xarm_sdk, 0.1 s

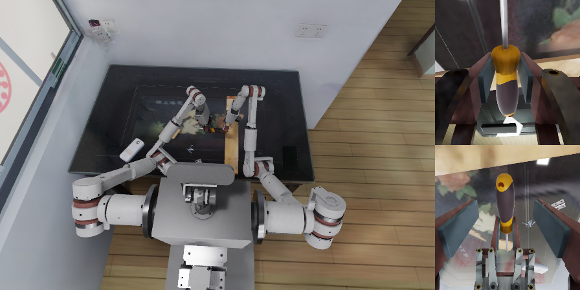R 525 -49 190, 4 26 -97, -99 14 0, 60. L 536 25 134, -4 -26 -97, 99 -14 0, 25. Camera -144 -47 1260, 46 2 -89, 5 -100 0
right.set_servo_cartesian([524.8, -48.8, 190.2, -179.8, 15.0, -98.1])
right.set_gripper_position(649)
left.set_servo_cartesian([536.4, 25.3, 133.7, -179.9, 15.0, 81.8])
left.set_gripper_position(270)

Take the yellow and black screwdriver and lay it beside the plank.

right.set_servo_cartesian([528.7, -41.7, 173.3, -180.0, 14.7, -98.2])
right.set_gripper_position(645)
left.set_servo_cartesian([533.7, 22.5, 134.1, -179.8, 14.7, 81.7])
left.set_gripper_position(128)
